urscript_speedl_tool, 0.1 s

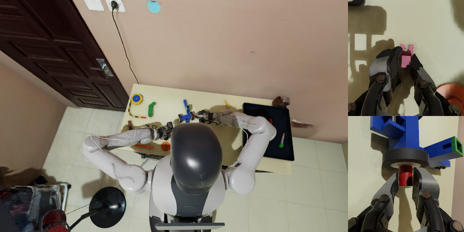R 162 1184 434, -86 47 22, -16 -65 75, 20. L -31 1199 290, 68 71 20, 31 -2 -95, 12. Camera 1227, -1 94 34, 100 1 0

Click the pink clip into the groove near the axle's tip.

speedl(in_tool([0.000, 0.000, 0.000, 0.00, 0.00, 0.00]), a=5) # right
rq_move(255) # right
speedl(in_tool([0.024, 0.001, -0.013, 0.01, 0.03, 0.02]), a=5) # left
rq_move(255) # left
